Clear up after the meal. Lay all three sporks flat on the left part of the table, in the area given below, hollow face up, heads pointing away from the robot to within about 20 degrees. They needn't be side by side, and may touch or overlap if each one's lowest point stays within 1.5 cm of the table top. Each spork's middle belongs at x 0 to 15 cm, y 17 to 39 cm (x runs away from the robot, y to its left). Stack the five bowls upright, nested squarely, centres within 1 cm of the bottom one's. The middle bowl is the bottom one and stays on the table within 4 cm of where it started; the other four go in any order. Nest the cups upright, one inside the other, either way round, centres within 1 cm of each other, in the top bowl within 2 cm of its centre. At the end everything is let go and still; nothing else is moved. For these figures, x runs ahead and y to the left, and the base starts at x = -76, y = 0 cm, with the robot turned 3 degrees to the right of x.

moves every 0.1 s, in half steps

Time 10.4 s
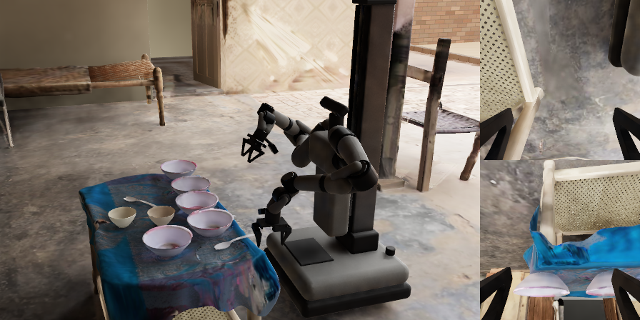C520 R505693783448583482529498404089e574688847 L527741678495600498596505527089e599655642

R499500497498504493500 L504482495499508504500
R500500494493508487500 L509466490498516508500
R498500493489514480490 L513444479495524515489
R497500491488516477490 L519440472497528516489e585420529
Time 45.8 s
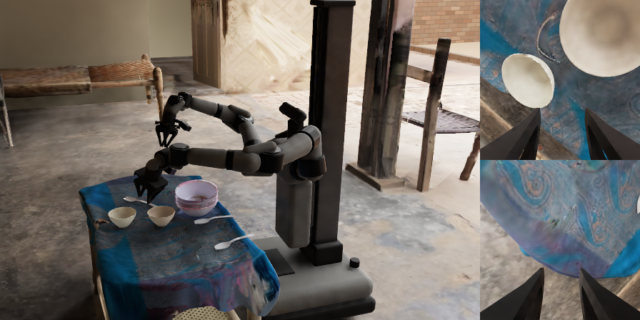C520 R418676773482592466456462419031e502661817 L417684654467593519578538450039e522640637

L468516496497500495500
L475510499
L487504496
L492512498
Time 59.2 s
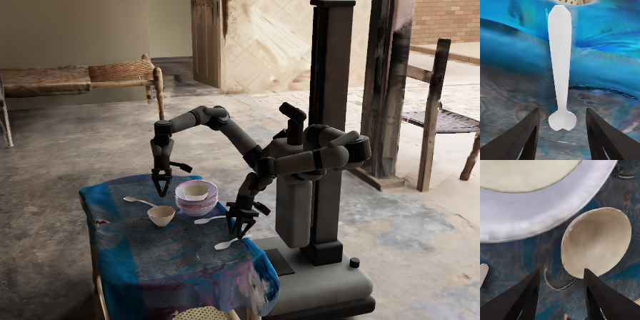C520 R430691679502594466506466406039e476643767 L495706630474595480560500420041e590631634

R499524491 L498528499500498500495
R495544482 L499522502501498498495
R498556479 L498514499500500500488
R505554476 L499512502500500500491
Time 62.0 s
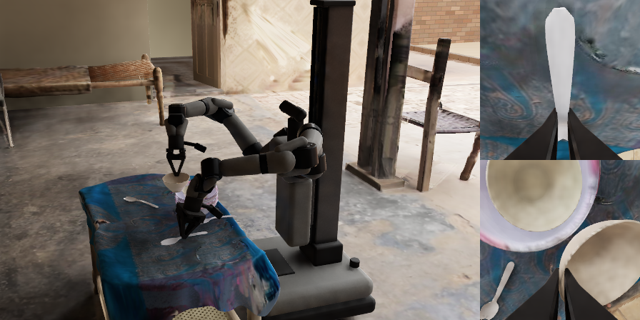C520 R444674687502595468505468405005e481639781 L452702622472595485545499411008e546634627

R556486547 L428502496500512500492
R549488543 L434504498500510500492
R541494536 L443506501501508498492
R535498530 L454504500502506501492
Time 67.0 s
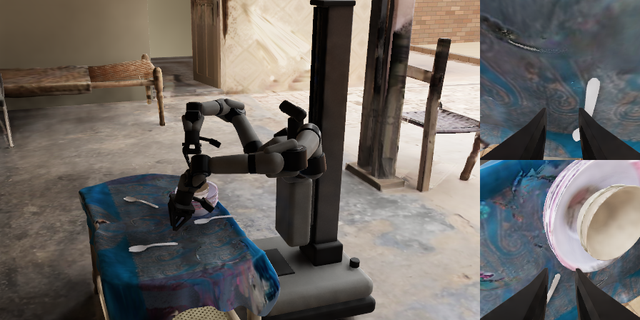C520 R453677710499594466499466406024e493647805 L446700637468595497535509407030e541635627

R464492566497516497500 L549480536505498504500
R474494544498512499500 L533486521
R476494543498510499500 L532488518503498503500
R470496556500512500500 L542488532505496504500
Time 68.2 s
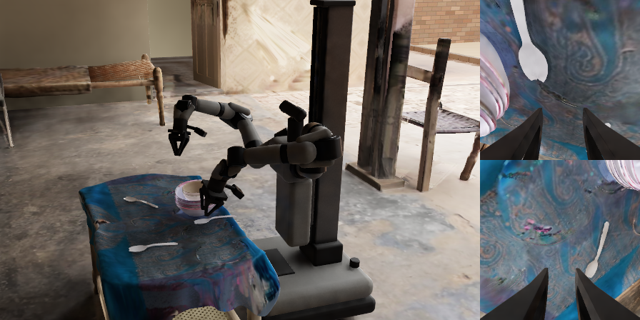C520 R436674740490593465478463410024e501657815 L471696657463593507536521409036e567627629

R462494568498516499500 L554486548508500502500
R477496545498510499500 L530486524
R479496542500508500500 L528488524505498504506
R473496554501512498500e506496508 L538490533507498504506
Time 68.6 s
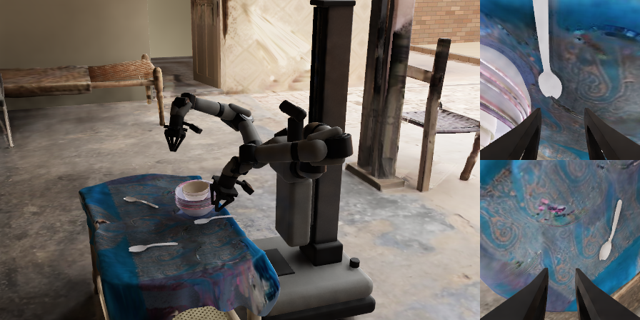C520 R431673749488593465472463411024e502659816 L477695662462592509537524410038e575627630

R461496570499516497500 L550488547507500504500
R478486543497510503500 L528488525
R480480536499508504500 L509502511
R479492542500508500500 L499512504
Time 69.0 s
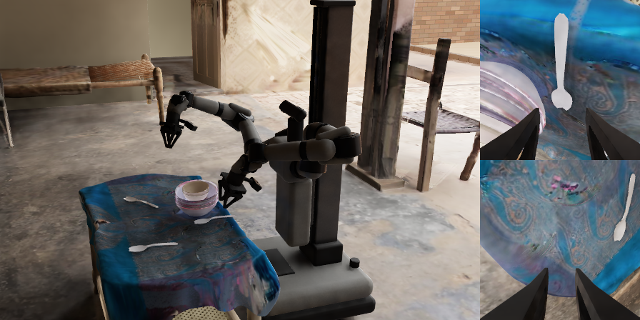C520 R425672759485593465465462414024e502659817 L484694669460591512537528411041e582627632

R474494549500512500500 L503516509
R482496536500508500500 L501512511
R487496527500506500500 L501512509502500501500
R493496517 L501506504
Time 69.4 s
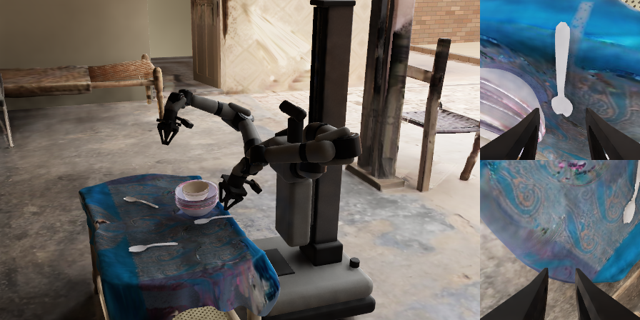C520 R421672767483592466459462417024e502659817 L484697670460591512537528412041e582627632

R493498515
R493498517500504500500 Le497488510
R493498517 Le496486511
R496498513e503488503 L492488500
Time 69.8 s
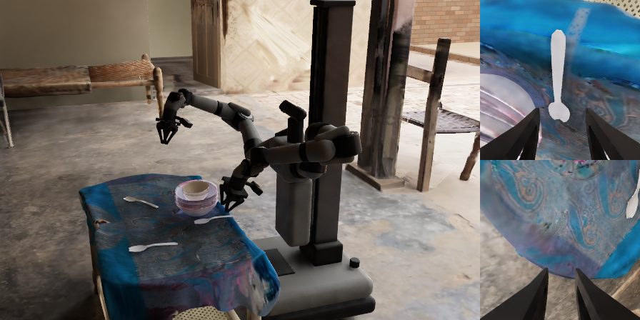C520 R420671769482592466458462418024e502659817 L485699670461591512538528412041e582626633

R493496515499504497500e503486503 L497492503
R496488507 L504504501
R494484505 L504504501
R496492507497502501500
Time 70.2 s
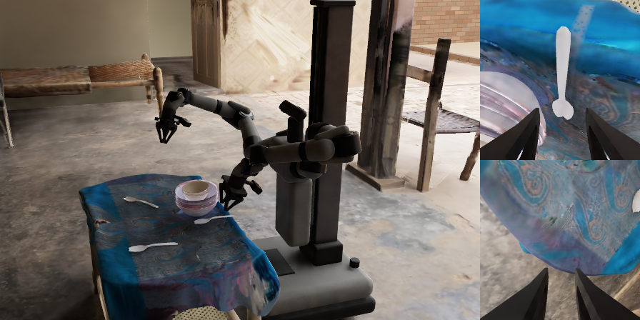C520 R418672773482593467456463418024e502657817 L485698671460591513537529412041e581626633

R497496501
hold
R501496498
R501496498
R501496498
L500520506
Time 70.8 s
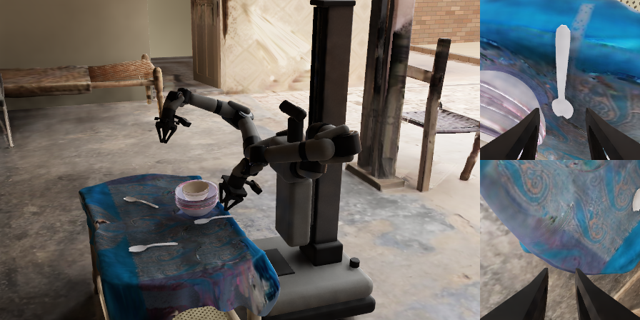C520 R418672773482593467456463418024e502657817 L485698671460591513537529412041e581626633

L502542515
L501548517
L500542519
L497528510500500500495
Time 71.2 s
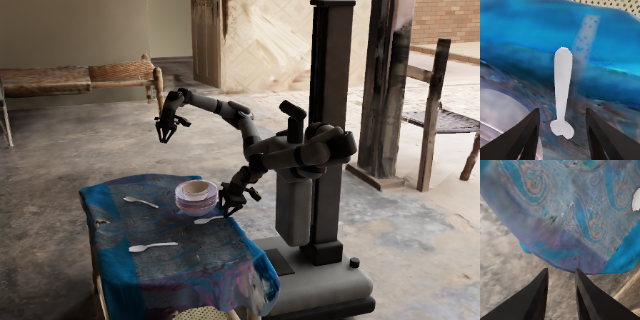C520 R418672773482593467456462419024e502657817 L484705673459590512538529412041e578627632

L500520508500500500495
L498514508500500500489
L500512506500500500492e486488506
L501510504500500500484e489486509
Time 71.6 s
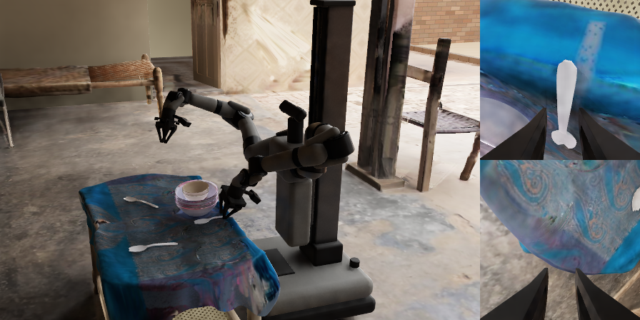C520 R418672773482593467456462419024e502657817 L484709674459590513538530412025e575627632

L500500500 B500500500
L500500500500500500506
L501500504500500500513
L501500503500500500508
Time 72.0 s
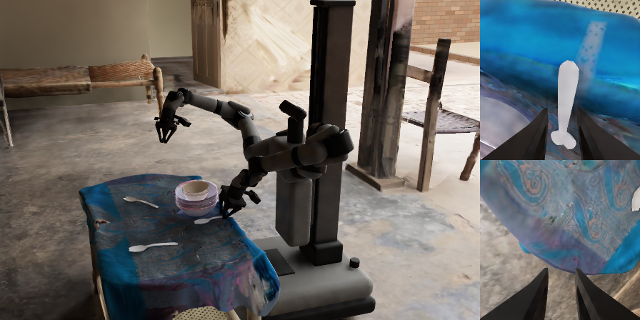C520 R418671773482593467456462419024e502657817 L484709674459590513538530413026e575626633

hold
hold
hold
L503502499498502499473
L502502501498502499473
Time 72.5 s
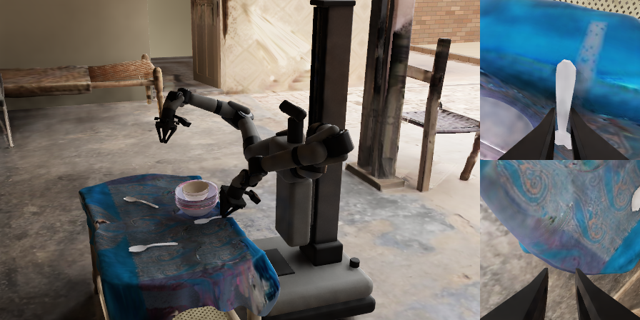C520 R418671773482593467456462419024e502657817 L483708674459590513538531413007e575626633

L500502500498502499487
L504504501
hold
hold
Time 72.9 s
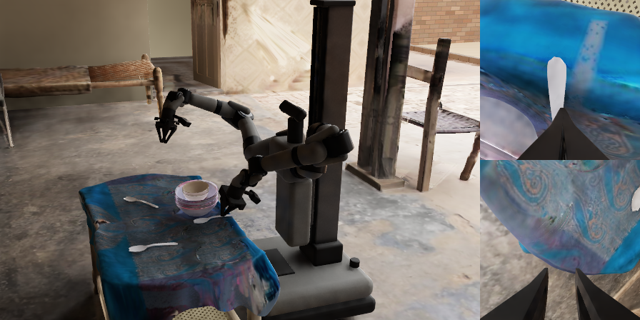C520 R418671773482593467456462419024e502657817 L483708674458590513537530412000e575625633

L506494489
L509486478
L499462470
L480440462
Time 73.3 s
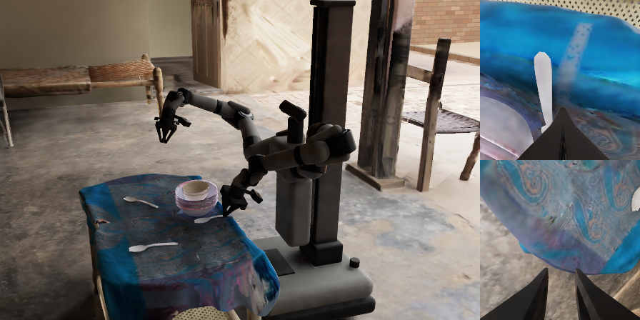C520 R418671773482593467456462419024e502657817 L484706671461591514536529412000e577625633

L462450453
L461476444
L458486441500502500500
L477494472
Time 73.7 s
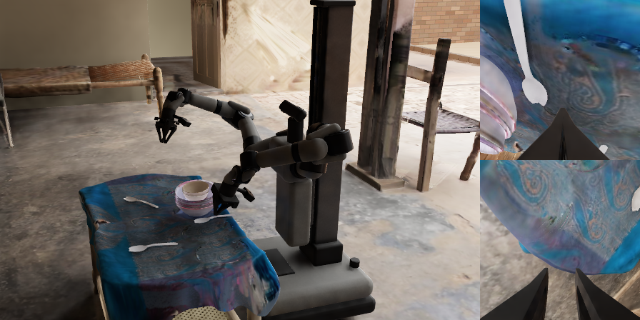C520 R418671773482593467456462419024e502657817 L477700659460591512537529412000e574625633

L472490468
L466490460
L452486439
L474492469
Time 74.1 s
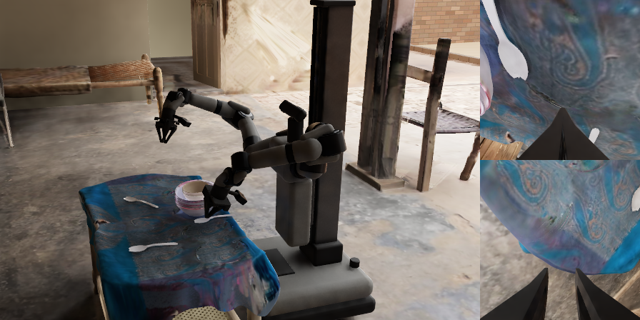C520 R418671773482593467456462419024e502657817 L471699651459591512537529412000e569625632

L474496471
L465494460501504498500
L452492439
L475498471
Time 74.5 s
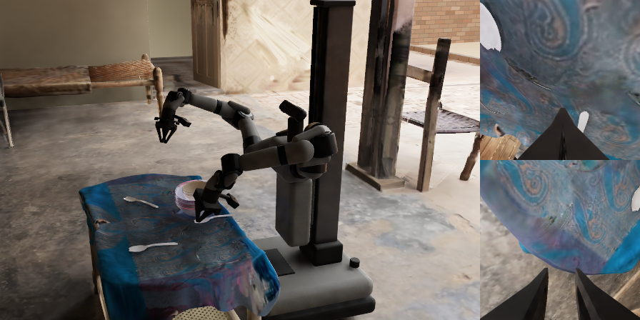C520 R418671773482593467456462419024e502657817 L464698641460591512537528411000e561626630

L475502473502504501500
L465498460
L454498439
L475500471
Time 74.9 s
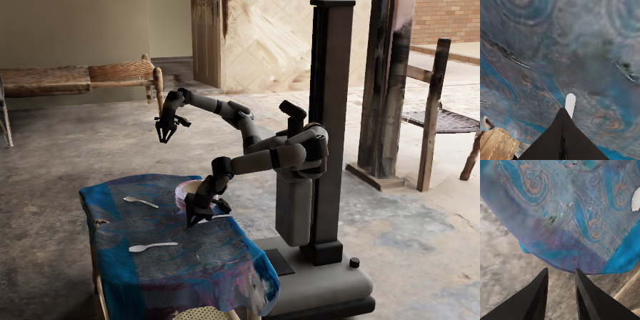C520 R418671773482593467456462419024e502657817 L457698631460591512536528411000e554629629

L475504473
L462504461502506501500
L453506441
L477508472
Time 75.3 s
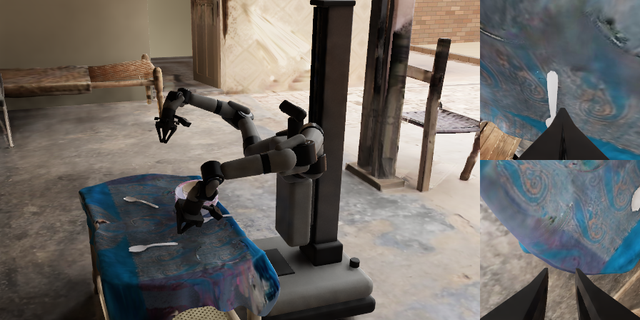C520 R418671773482593467456462419024e502657817 L450699622460591513535528411000e546632628

L476510476
L464506461
L458510447
L466514460503502497500
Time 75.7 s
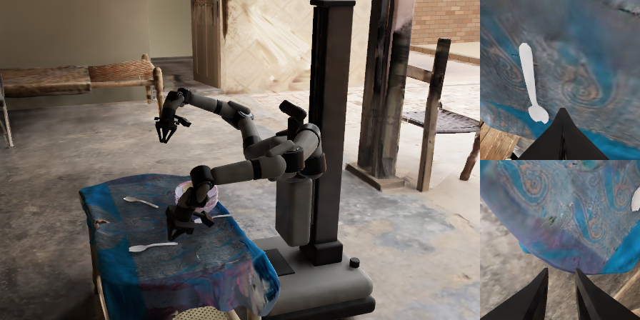C520 R418671773482593467456462419024e502657817 L444701613460591512535528410000e537637628

L470512470
L481520488
L495530503
L500530506
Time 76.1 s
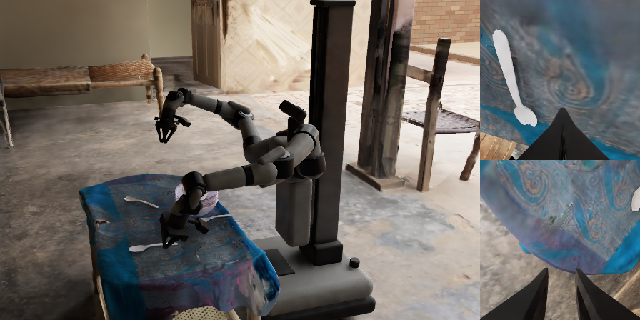C520 R418671773482593467456462419024e502657817 L441705609461591514534528410000e530642629

L499524504
L497514501
L497510501
L497502501501500503526
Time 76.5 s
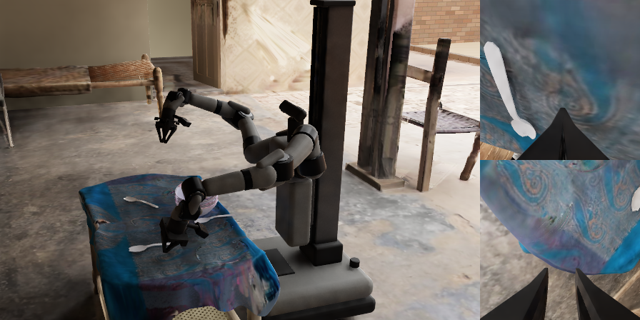C520 R418671773482593467456462419024e502657817 L440709611461591514534528410003e530643628

L498498499499502502526
L497496501501502503519
L498496499
L498496499
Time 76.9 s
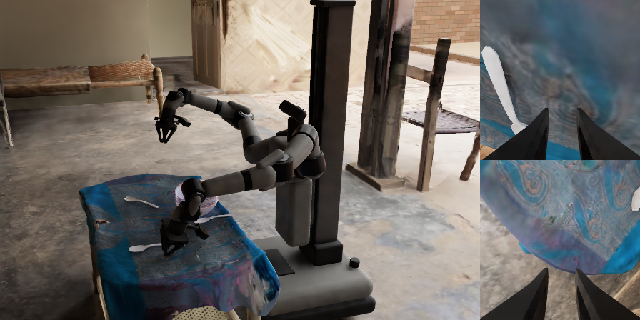C520 R418671773482593467456462419024e502657817 L440710611462591515533528410025e530644628

L498494499
L498494499
L498494499
L498494499
L497476501
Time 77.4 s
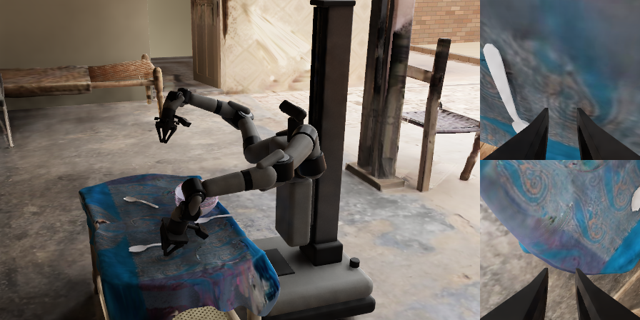C520 R418671773482593467456462419024e502657817 L440709611461591515533529410025e530643628

L500460500
L492442527494506498500
L479426552492512500500
L473440571489516501510
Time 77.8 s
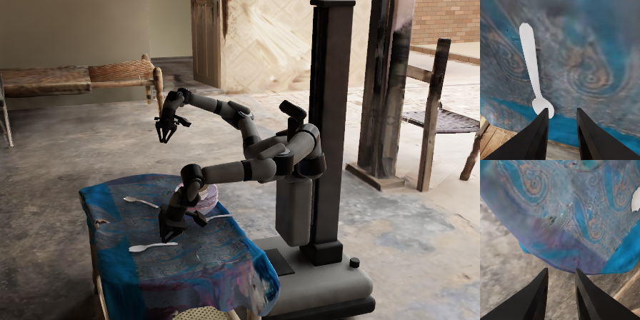C520 R418671773482593467456462419024e502657817 L438698615461591513529526408027e530639631

L473464578489518501510
L476476570490516499505
L476478564489514501505
L474474569489516501505
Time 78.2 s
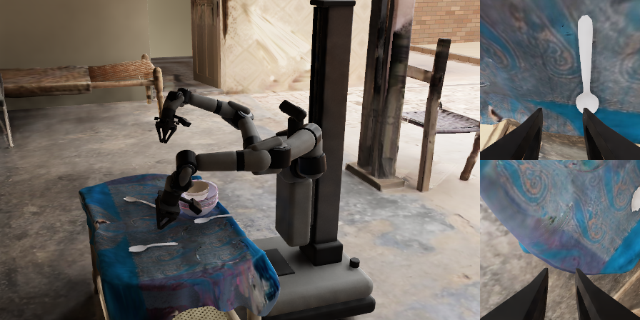C520 R418671773482593467456462419024e502657817 L433693629462592512519520404037e528635634

L471474571491516501500
L473480571491518501500
L475486572489518501500
L475488572487518502500
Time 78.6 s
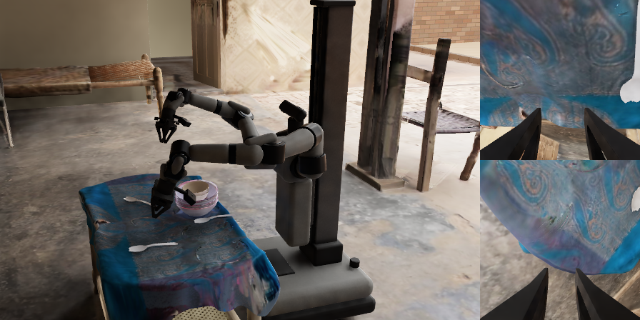C520 R418671773482593467456462419024e502657817 L428691641462592512509516402038e524634638

L475490572489518503500
L474492569489516503500
L473498567489516503500
L471496571488518505500
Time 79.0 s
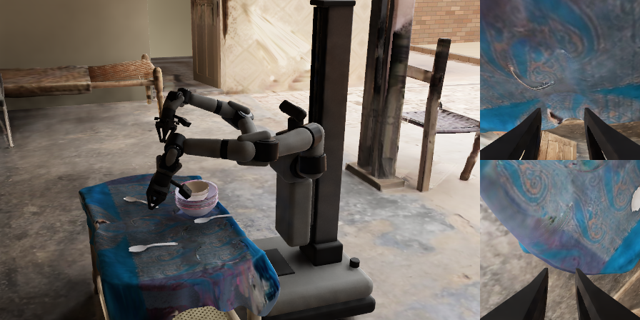C520 R418671773482593467456462419024e502657817 L423690657461592509495508400038e518633644

L471496573490518505500
L473496573490516505500
L473496573490516505500
L471496571489518507500
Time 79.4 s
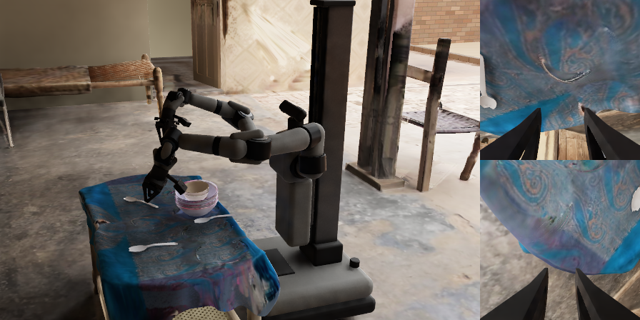C520 R418671773482593467456462419024e502657817 L417690671459591508483501401038e513634650

L471494571489518507500
L484498543495510503500
L486500546495510503500
L478498558492514504500
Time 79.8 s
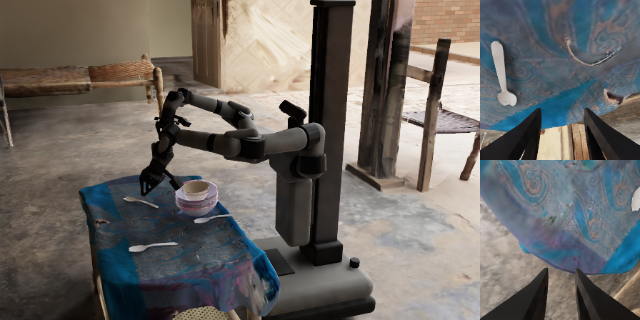C520 R418671773482593467456462419024e502657817 L413689681456589507475495403038e509635656

L473498567492516506500
L478504583494520505500
L479506579493518502500
L476504568492516504500
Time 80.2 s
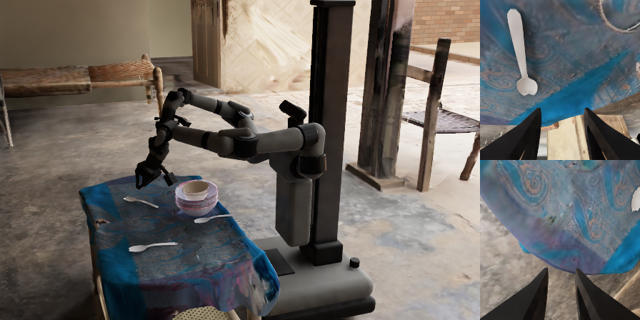C520 R418671773482593467456462419024e502657817 L407688695452588507464488407038e504637665

L490504545496510501500
L494512540497510501500
L489516536497510503500
L485518533497508503500
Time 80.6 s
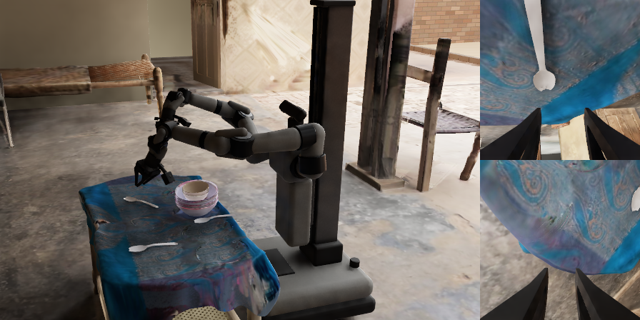C520 R418671773482593467456462419024e502657817 L405690703451587509458485410038e501638670

L488516530497506501500
L495508530498506499500
L497512516
L499516504
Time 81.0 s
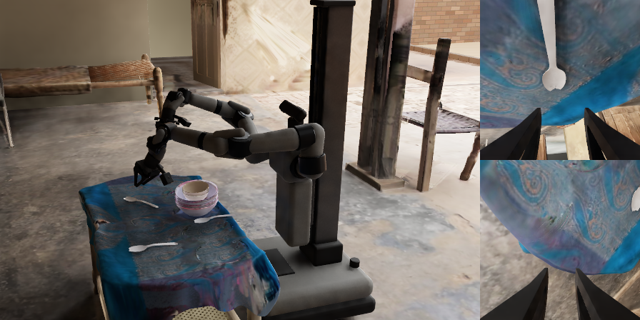C520 R418671773482593467456462419024e502657817 L403693707451587510455484412038e500640674

L501518498
L501514498
L500514500
L498514499
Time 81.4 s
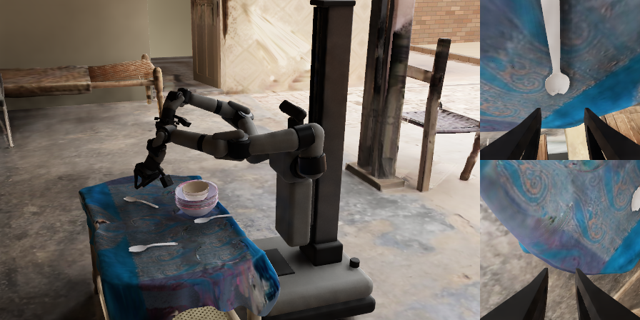C520 R418671773482593467456462419024e502657817 L403695708451587510454485412038e499641674

L500514500
L500510500
L500506500
hold
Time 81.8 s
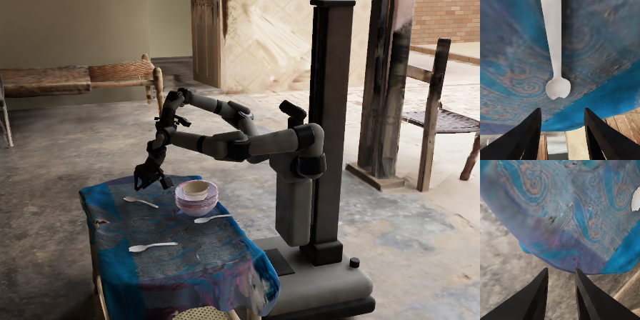C520 R418671773482593467456462419024e502657817 L403697708452587510454485412038e499643674

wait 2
L498526499
L496548499
L500556500
L500548500
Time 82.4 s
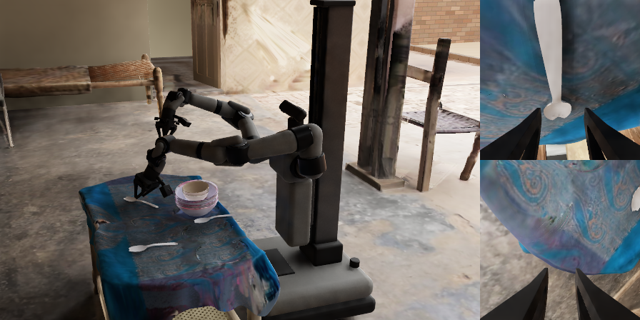C520 R418671773482593467456462419024e502657817 L402704707452587509455484412038e498646673

L499528502
L499518502
L499512502499500502490
L501512498499498502490
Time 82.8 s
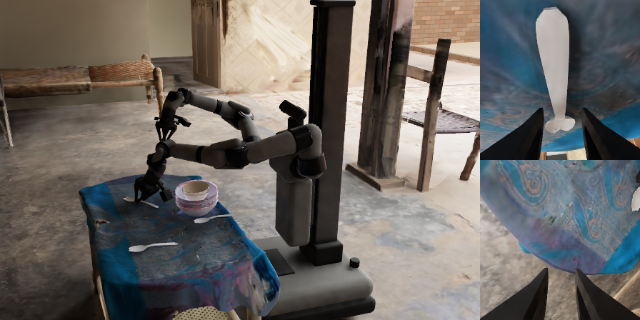C520 R418671773482593467456462419024e502657817 L402709707451587509455484412034e498648672

L502506501500500500466
L499500496500500500472
L499498496500498500487
L499500496500498500492
